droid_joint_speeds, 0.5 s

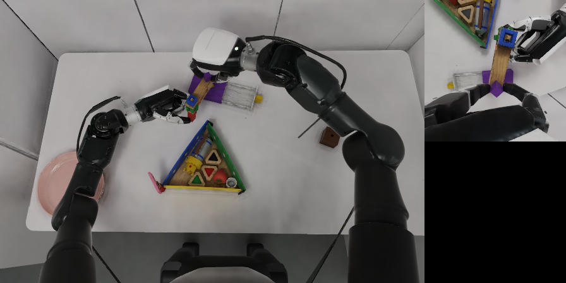R joints -64 -25 47 20 -24 -18 32, 532 17 207, 5 11 -99, 34 93 12, 17, tips -10 134 168, -8 175 167, -14 119 104, -35 126 109, -55 129 107. L joints -36 26 -25 35 -23 -6 -48, 469 68 113, -54 -83 -14, 84 -54 -1, 14, tips 2 133 172, 0 169 169, 10 120 106, 31 124 110, 49 127 105. Camera 150 -7 849, 32 2 -95, -2 -100 -3

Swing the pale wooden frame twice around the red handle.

[-0.09, 0.07, 0.12, 0.11, 0.04, 0.04, -0.08, 1.00, 0.000, 0.000, 0.000, 0.000, 0.000, 0.000, 0.000, 0.000, 0.000, 0.000, 0.000, 0.000, 0.000, 0.000, 0.000, 0.00, 0.00, 0.00, 0.00, 0.00, 0.00, 0.00, 1.00, 0.000, 0.000, 0.000, 0.000, 0.000, 0.000, 0.000, 0.000, 0.000, 0.000, 0.000, 0.000, 0.000, 0.000, 0.000]
